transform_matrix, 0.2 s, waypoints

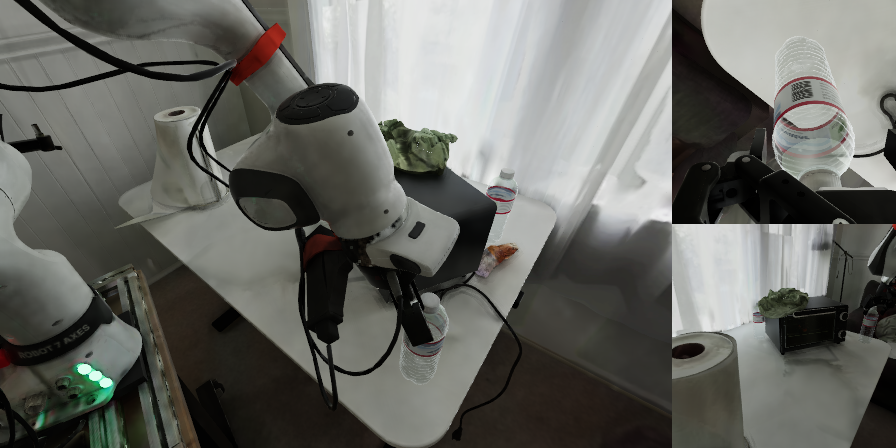R 439 -321 159, 30 -16 -94, 50 87 1, 86. Camera 197 -501 566, 42 66 -62, 81 -58 -6
matrix: -0.814 0.500 0.295 0.439 0.474 0.866 -0.160 -0.321 -0.335 0.010 -0.942 0.159; gripper: 0.086

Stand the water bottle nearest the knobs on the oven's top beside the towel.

matrix: -0.816 0.499 0.293 0.449 0.468 0.867 -0.172 -0.330 -0.339 -0.003 -0.941 0.143
